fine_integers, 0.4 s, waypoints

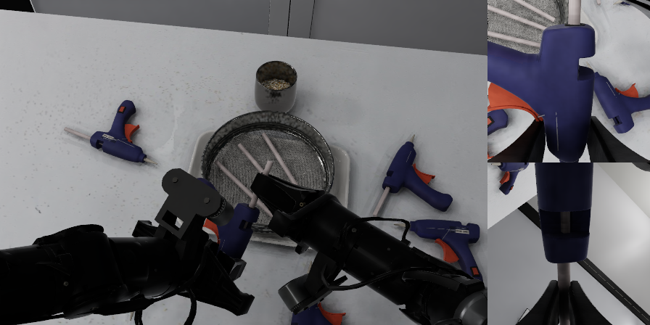R 327 -14 202, 52 85 -9, -56 42 72, 6. L 257 20 135, 48 -44 -76, -50 -85 17, 30. Camera 4 -47 718, 56 10 -82, 17 -98 0
32719,-1384,20242,-1999,18450,13442,583,25732,2031,13517,25983,-6214,8548,3045

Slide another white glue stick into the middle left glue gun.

31970,-1041,19515,-2020,18364,13645,0,25542,2328,13210,26158,-6392,8429,0
